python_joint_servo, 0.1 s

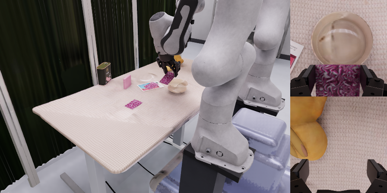R joints 7 4 -16 -131 1 135 36, 514 -319 192, 0 0 -100, -100 -1 0, 72. L joints -7 -2 -25 -152 -53 153 60, 368 -10 134, 0 -40 -91, -100 -1 0, 53. Camera -223 884 572, 57 -66 -48, -76 -65 0
right.servo_j([0.131, 0.065, -0.273, -2.294, 0.025, 2.352, 0.624])
right.gripper.move(0.072)
left.servo_j([-0.128, -0.040, -0.437, -2.654, -0.931, 2.677, 1.047])
left.gripper.move(0.053)

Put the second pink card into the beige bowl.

right.servo_j([0.131, 0.065, -0.273, -2.294, 0.026, 2.353, 0.623])
left.servo_j([-0.147, -0.014, -0.462, -2.632, -0.976, 2.702, 1.052])
left.gripper.move(0.040)
